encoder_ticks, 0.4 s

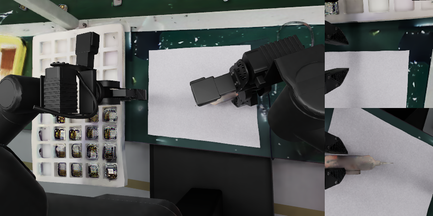R joints 0 -58 36 -136 30 35 77, 246 -161 50, -9 26 -96, 94 33 1, 27. L joints -12 48 -42 -133 132 32 89, 236 94 86, 7 -19 -98, 1 -98 19, 47. Camera 154 -194 717, 7 32 -95, 2 -95 -32
2049,1391,2461,496,2388,2451,2926,27,1912,2591,1565,529,3546,2406,3062,47

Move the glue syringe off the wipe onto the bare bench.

2078,1232,2403,571,2288,2140,2863,0,1912,2591,1565,529,3546,2406,3062,46
